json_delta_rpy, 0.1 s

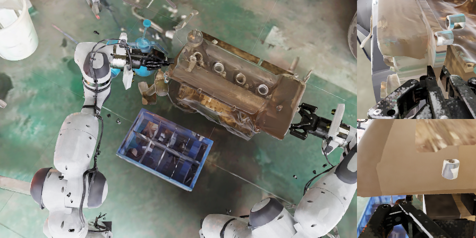R 417 -494 539, 49 85 -19, 87 -50 0, 71. L 614 -51 578, 0 -99 -16, 8 16 -98, 15. Camera 6 9 1534, 36 -8 -93, -3 -100 8

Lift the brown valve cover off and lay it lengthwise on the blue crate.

{"right": {"position": {"x": -18.1, "y": 13.4, "z": -0.5}, "grip": 0.82}, "left": {"position": {"x": -18.0, "y": 13.5, "z": -0.7}, "grip": 0.00}}
